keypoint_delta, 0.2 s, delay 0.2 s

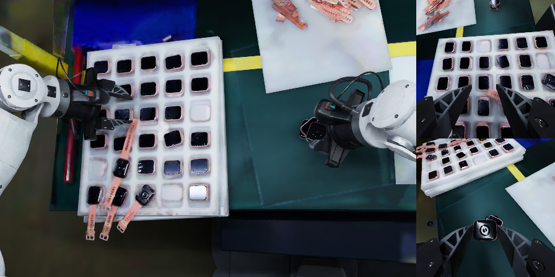R 0 812 168, -54 83 12, 37 11 92, 43. L -410 772 238, 42 91 6, -2 7 -100, 47. Camera 893, -27 94 20, 96 27 0

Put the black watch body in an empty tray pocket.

R517485508418374529410422485 L557481461600426520594404526
